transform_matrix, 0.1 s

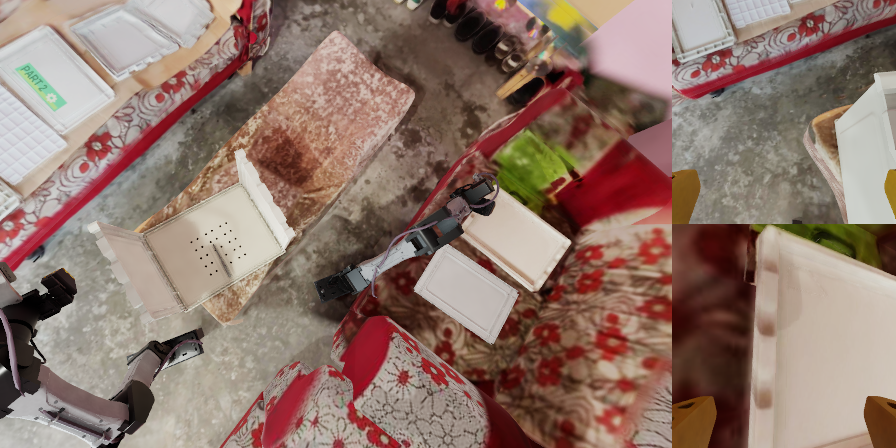R 90 -916 38, -17 -75 -64, -69 -37 62, 75. L 253 381 393, 65 9 -75, 14 -99 0, 94. Camera 78 -73 1180, 11 -23 -97, -36 -91 18
right matrix: 0.702 -0.692 -0.168 0.090 -0.545 -0.370 -0.752 -0.916 0.458 0.620 -0.637 0.038; gripper: 0.075
left matrix: 0.747 0.138 0.651 0.253 0.107 -0.990 0.088 0.381 0.656 0.003 -0.754 0.393; gripper: 0.094

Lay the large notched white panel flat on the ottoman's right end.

right matrix: 0.697 -0.695 -0.176 0.089 -0.560 -0.374 -0.739 -0.923 0.448 0.614 -0.650 0.030; gripper: 0.076
left matrix: 0.748 0.137 0.650 0.254 0.105 -0.991 0.088 0.381 0.656 0.002 -0.755 0.393
